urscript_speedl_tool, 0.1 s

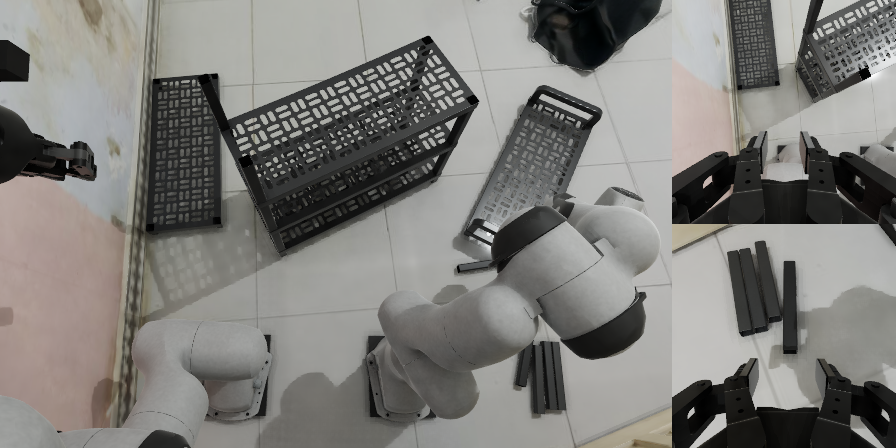R 570 1079 189, -19 81 -56, -95 0 32, 50. L -316 443 232, 0 96 28, 100 0 0, 30. Camera 1190, 1 94 35, 100 -1 0

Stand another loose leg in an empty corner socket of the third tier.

speedl(in_tool([-0.001, 0.001, 0.004, 0.00, 0.00, 0.00]), a=5) # right
rq_move(105) # right
speedl(in_tool([0.000, 0.000, 0.000, 0.00, 0.00, 0.00]), a=5) # left
rq_move(166) # left
